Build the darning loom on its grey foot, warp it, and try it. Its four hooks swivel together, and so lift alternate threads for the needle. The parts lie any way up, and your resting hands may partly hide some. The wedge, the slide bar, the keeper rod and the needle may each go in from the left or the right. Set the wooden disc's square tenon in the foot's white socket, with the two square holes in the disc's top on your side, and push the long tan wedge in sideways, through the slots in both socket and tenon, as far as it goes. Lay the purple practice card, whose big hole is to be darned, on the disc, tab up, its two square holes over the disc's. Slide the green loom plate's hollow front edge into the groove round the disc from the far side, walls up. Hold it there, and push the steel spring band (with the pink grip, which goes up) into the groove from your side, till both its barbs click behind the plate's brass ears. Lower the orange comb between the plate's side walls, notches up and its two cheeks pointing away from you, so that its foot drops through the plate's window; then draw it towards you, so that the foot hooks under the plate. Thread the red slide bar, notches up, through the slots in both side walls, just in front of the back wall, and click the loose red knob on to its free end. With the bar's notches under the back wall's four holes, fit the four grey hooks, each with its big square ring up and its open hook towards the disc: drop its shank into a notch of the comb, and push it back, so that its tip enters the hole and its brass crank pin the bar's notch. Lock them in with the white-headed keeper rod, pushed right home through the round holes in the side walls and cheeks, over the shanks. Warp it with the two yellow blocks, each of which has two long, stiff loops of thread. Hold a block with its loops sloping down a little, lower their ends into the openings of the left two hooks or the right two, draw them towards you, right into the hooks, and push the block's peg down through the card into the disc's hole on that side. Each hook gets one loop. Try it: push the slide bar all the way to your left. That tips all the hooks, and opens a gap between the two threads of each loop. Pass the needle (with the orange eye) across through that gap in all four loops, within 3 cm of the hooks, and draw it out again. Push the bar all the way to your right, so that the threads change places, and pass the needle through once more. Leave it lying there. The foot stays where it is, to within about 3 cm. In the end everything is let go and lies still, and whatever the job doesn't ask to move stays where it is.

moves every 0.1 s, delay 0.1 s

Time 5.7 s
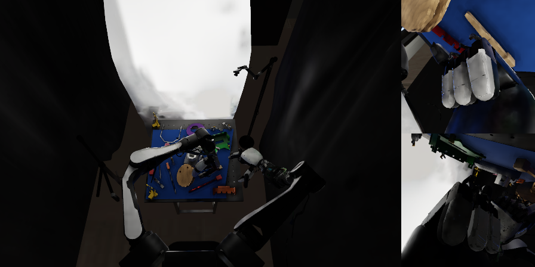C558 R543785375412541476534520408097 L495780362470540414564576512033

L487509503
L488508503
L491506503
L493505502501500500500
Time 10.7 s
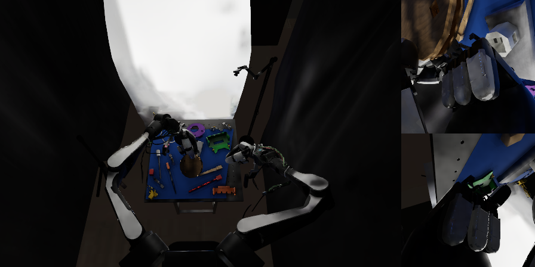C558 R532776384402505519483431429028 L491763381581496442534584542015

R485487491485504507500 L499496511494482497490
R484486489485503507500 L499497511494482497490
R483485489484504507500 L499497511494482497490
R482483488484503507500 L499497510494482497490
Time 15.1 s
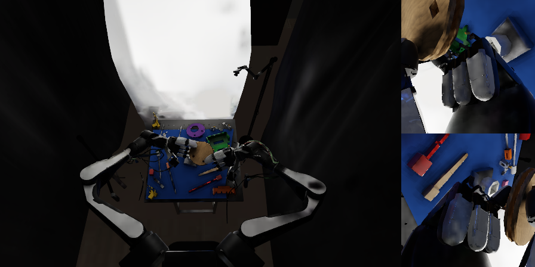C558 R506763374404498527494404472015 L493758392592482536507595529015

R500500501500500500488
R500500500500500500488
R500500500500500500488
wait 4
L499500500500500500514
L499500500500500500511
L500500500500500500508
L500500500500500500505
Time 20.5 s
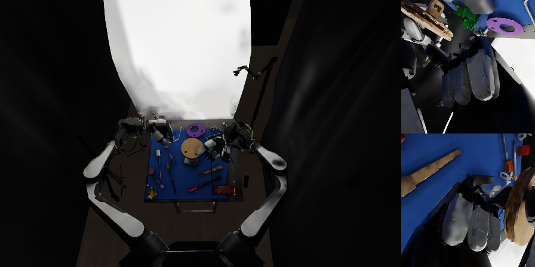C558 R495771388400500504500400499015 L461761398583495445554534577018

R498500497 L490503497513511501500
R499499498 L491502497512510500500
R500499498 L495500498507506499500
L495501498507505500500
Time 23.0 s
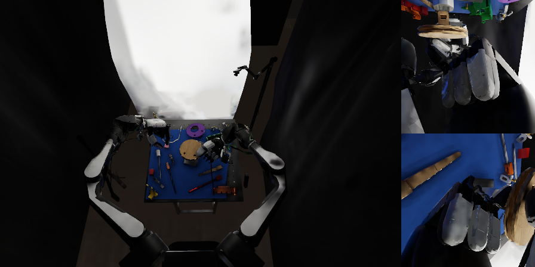C558 R495773387400499503501400500015 L454763396556530423581500559018

R500503499
hold
hold
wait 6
R500501501
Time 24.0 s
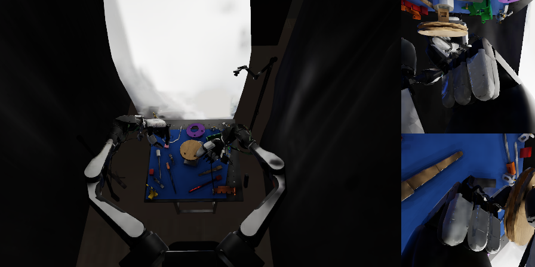C558 R495774387400500503500400500015 L454763396556530423581500559018

R500502502
R500504502
R500506501
R499506500
R498505498
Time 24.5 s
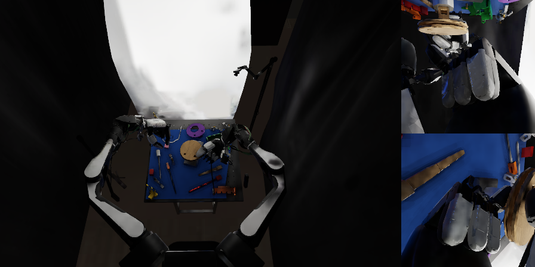C558 R495776387400500503500400500015 L454763396556530423581500559018

R498504499
R499503500
R499503501500500500514
R498503500500500500509
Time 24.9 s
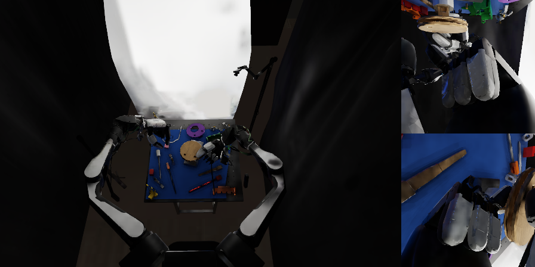C558 R495777387400499503501400500015 L454763396556530423581500559018

R498505500500500500506
R500509499
R500510499
R501512499
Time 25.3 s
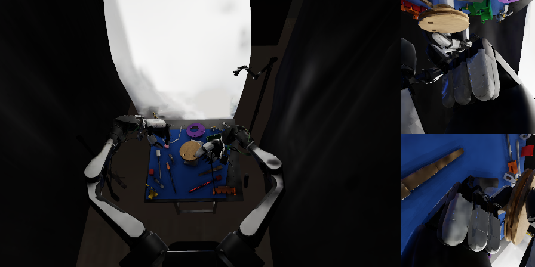C558 R494777388400497504503400500016 L454763396556530423581500559018

R502512499
R502514499
R502514499
R501509499
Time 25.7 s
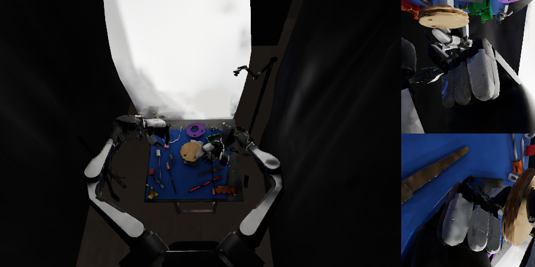C558 R494781387400498504502400500016 L454763396556530423581500559018

R501506499
R500504499
R501503499
R501502500
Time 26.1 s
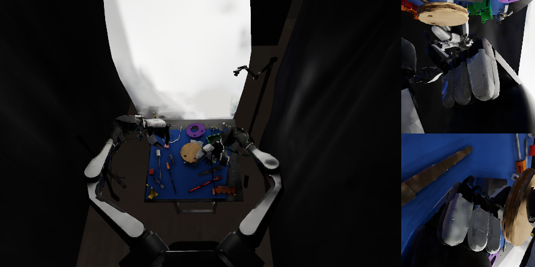C558 R494782388400498504502400500016 L454763396556530423581500559018

R501502500
R501502499
R501502499
hold
hold
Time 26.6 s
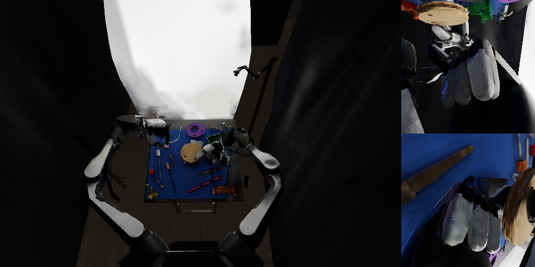C558 R494782388400499504501400500016 L454763396556530423581500559018

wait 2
R500500500500500500512
R500500500500500500512
R500500500500500500510
R500500500500500500507
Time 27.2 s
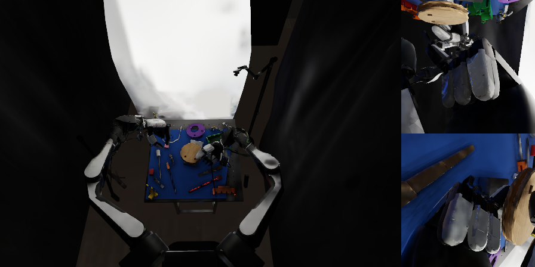C558 R495782388400499504501400500021 L454763396556530423581500559018

R500500500500500500506
R500500500500500500505
R503500500500500500505
R507500500500500500505
R512501500500500500505
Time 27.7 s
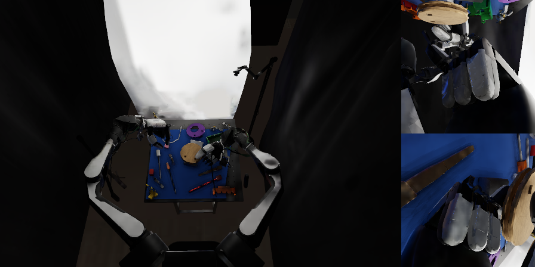C558 R495782387400498503502400500022 L454763396556530423581500559018

R517501501500500500505
R525501501499501500505
R530501502500502499505
R537502503503501497509
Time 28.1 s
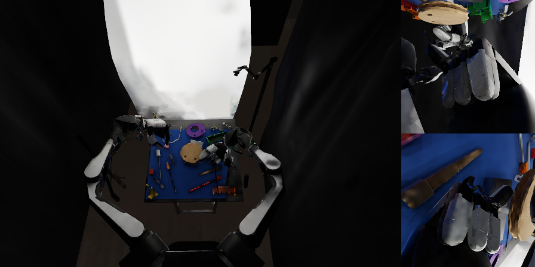C558 R502782387400497503503400500022 L454763396556530423581500559018

R541501503505499496509
R535501502504499497508
R532501502507498495506
R533503501511496493505
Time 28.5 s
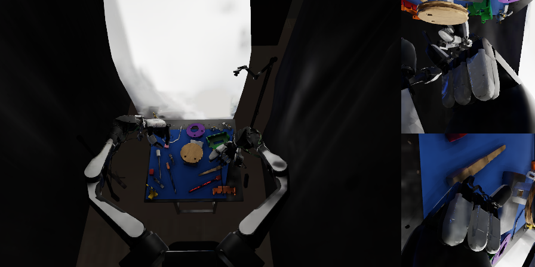C558 R515783387400503499497400493026 L454763396556530423581500559018

R532502501514495493505
R528500502514495494505
R524501502514495494505
R521501502514495494505
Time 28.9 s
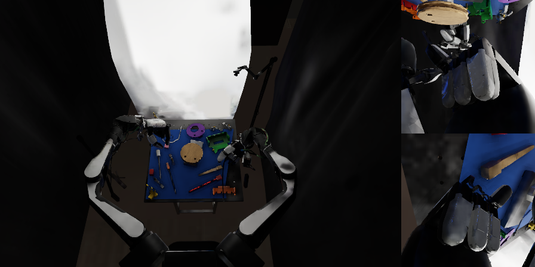C558 R525785386401514492489404475026 L454763396556530423581500559018

R519501502515495494505
R518500503515494494505
R517500503514494495505
R515500503514494495505
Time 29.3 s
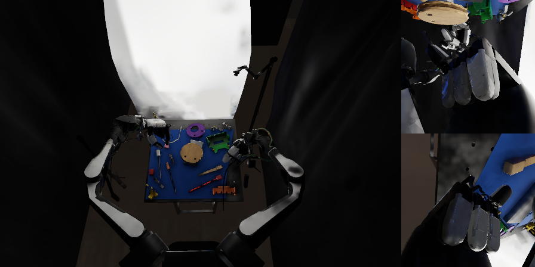C558 R532786387404525487484412455026 L454763396556530423581500559018

R513500503514494495505
R511499503515493496505
R509498503515493497505
R509498502514493497505
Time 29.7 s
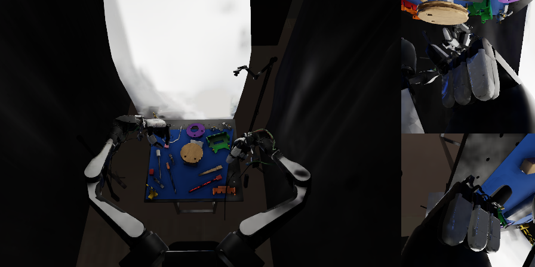C558 R536787388407534483483424438027 L454763396556530423581500559018

R507498502514492497505
R506497502514492497505
R503496501514492497505
R503497500514492498505
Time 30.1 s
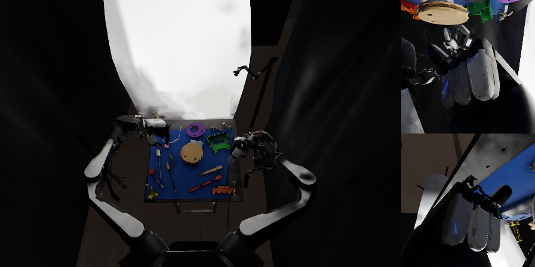C558 R537786389412542480488438423027 L454763396556530423581500559018

R500496499513491498505
R500496499513491498500
R497496498513490499500
R496496497513491499500
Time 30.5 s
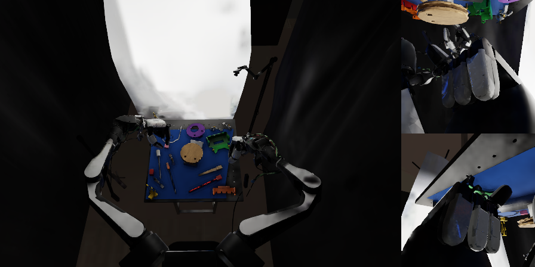C558 R536785389416549476498454411027 L454763396556530423581500559018

R494496496513491500500
R493496495513490500500
R492496494512490500500
R491496493512489500500
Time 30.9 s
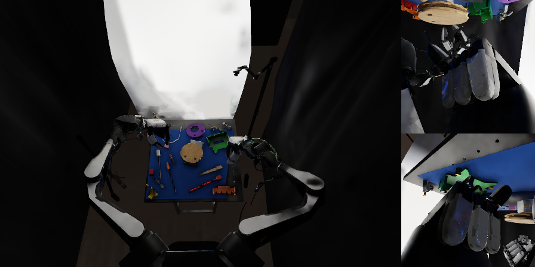C558 R533784388420554474510470405027 L454763396556530423581500559018

R488497492512489501500
R487497491512490502500
R485500488512490502500
R486502488511490502500
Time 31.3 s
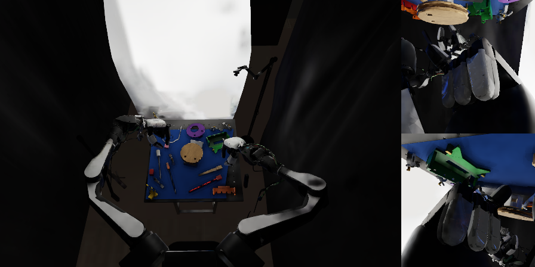C558 R529783385424559472526488404027 L454763396556530423581500559018

R489501491506494503500
R495506495504497501500
R498510497504499500500
R498511496
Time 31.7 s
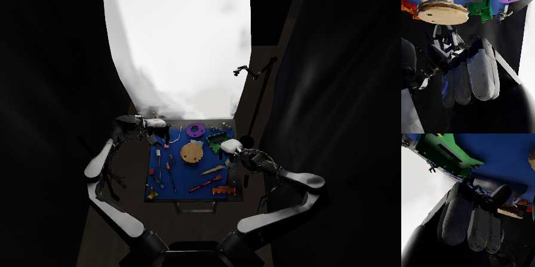C558 R527785383425561473531496405027 L454763396556530423581500559018

R495509495501499501500
R496508496502499501500
R496508497502499501500
R497508496502499500500
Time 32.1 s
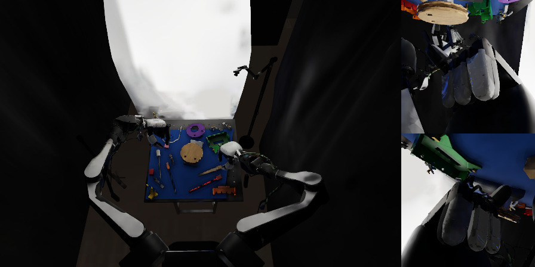C558 R526788382425561474531499405027 L454763396556530423581500559018

R497507497
R497504498
R498502499
hold
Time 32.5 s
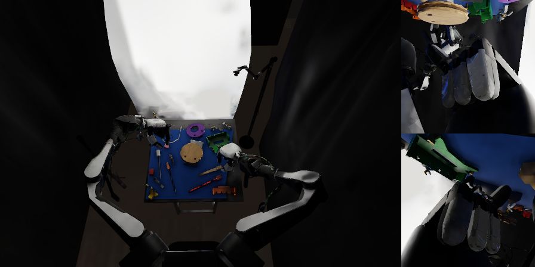C558 R525790381425561474532499405027 L454763396556530423581500559018

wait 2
R498507499
R497514499
R497517498
R498516498500500501500
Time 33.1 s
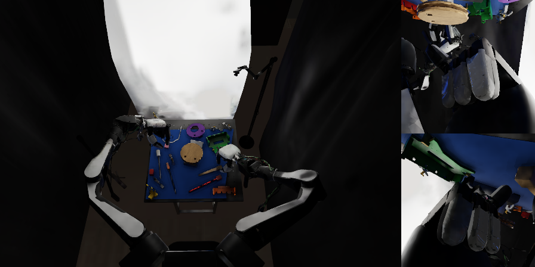C558 R524794381425561474533499405027 L454763396556530423581500559018

R498513499
R499511500
R499507500
R499505500
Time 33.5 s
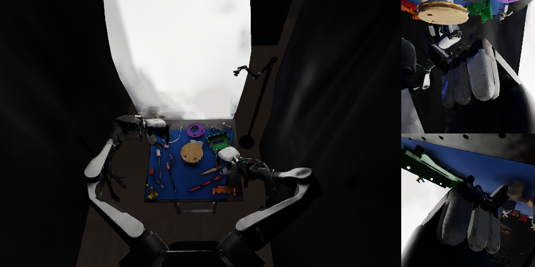C558 R524798380424560474532500405027 L454763396556530423581500559018

R498503500
R498503499
R499503499500499500471
R499503499499499500471
